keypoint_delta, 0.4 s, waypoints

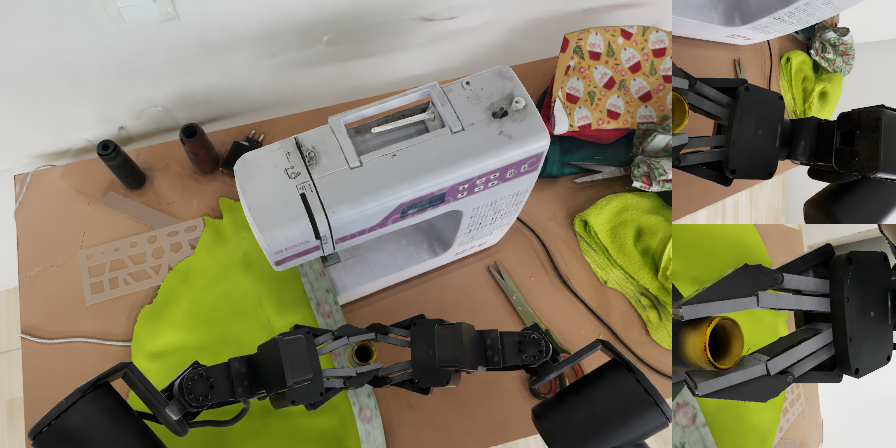R 35 680 41, -90 43 0, 0 0 100, 35. L 35 636 42, 87 45 21, 24 0 -97, 30. Camera 808, 0 95 31, 100 0 0

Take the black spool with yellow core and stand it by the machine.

R500499499499499537499499467 L500500500507500471493500530
